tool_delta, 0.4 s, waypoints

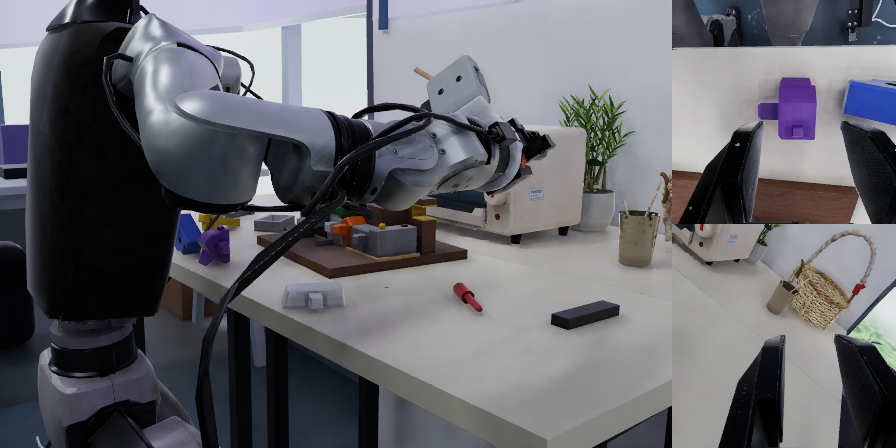R 184 59 671, 57 7 82, 70 -56 -44, 27. L -176 148 941, -9 99 -7, -58 0 81, 44. Camera 236, 0 19 98, 100 0 0

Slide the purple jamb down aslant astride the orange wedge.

R500500500500500500501 L501498549500500501499
